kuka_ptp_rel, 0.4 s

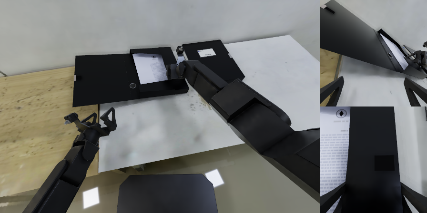R joints -41 3 40 -45 -40 -9 39, 729 -45 29, 56 29 -78, 23 -95 -18, 72. L joints -17 -25 -10 98 51 2 5, 482 257 76, 97 -15 -18, -5 -87 48, 99. Torso joints 60. Base. Camera 216 29 575, 50 0 -86, -2 -100 -1

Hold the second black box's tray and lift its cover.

R: GRIP(58.0)
L: PTP_REL {A1 8.85, A2 -0.25, A3 0.00, A4 -7.43, A5 1.34, A6 -1.28, A7 -1.41}
L: GRIP(99.6)
